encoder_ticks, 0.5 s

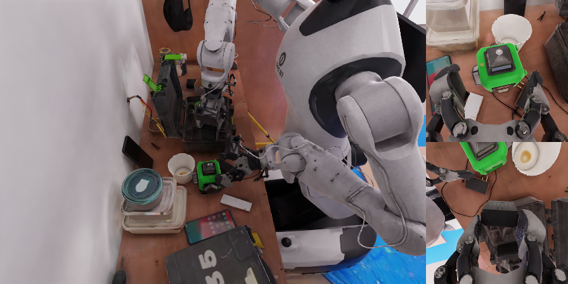R joints -139 68 143 -116 25 7 42, 331 -2 184, 10 31 -95, 94 -33 -1, 56. L joints 111 -58 -51 -136 89 41 -29, 309 129 115, 89 -12 -44, -13 -99 0, 95. Camera 357 592 790, -4 -65 -76, -100 6 0
467,2823,3680,732,2334,2132,2525,56,3315,1385,1467,505,3059,2510,1717,95

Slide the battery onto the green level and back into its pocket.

477,2782,3700,636,2456,2393,2501,46,3272,1243,1486,552,3187,2518,1574,120
